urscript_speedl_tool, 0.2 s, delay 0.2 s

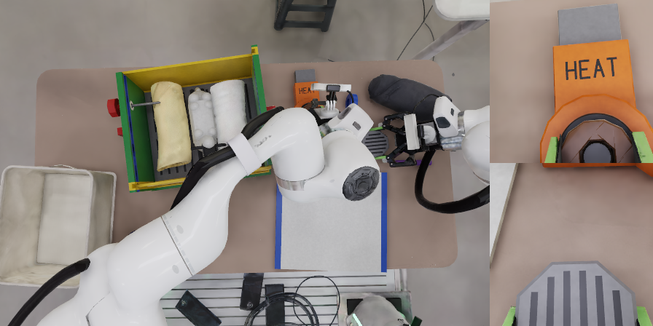R 353 823 98, -69 72 -7, -9 0 100, 75. L 172 779 181, -6 82 57, 100 1 9, 48. Camera 845, -1 100 6, 100 1 0

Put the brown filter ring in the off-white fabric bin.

speedl(in_tool([0.000, 0.000, 0.000, 0.00, 0.00, 0.00]), a=5) # right
rq_move(152) # right
speedl(in_tool([0.022, 0.001, -0.032, 0.00, 0.00, 0.00]), a=5) # left
rq_move(231) # left
